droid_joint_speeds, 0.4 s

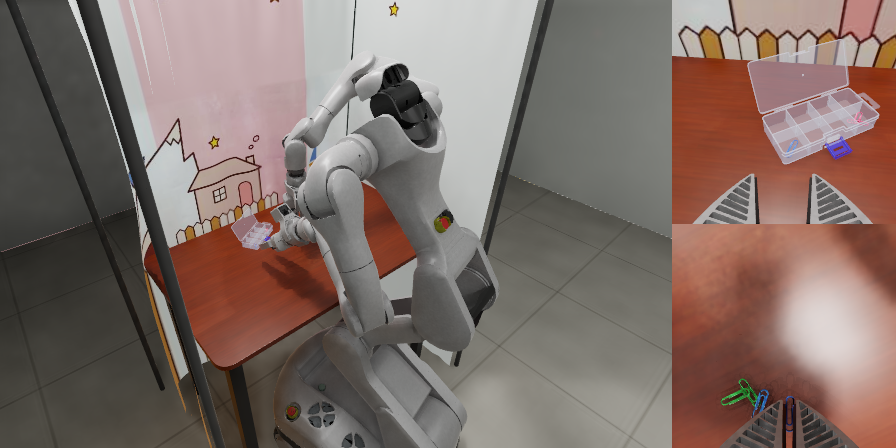R joints 55 -37 -134 -118 12 -22 51, 404 -124 36, -1 0 -100, 64 77 -1, 6. L joints 81 7 33 -142 -10 57 35, 420 27 68, 78 -10 -62, -12 -99 0, 37. Base. Camera -451 792 923, 50 -66 -56, -80 -60 0

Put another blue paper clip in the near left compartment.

[0.01, 0.00, 0.01, -0.01, 0.01, 0.00, 0.00, 0.99, 0.00, 0.00, 0.00, 0.00, 0.00, 0.00, 0.00, 0.68, 0.000, 0.000, 0.000]
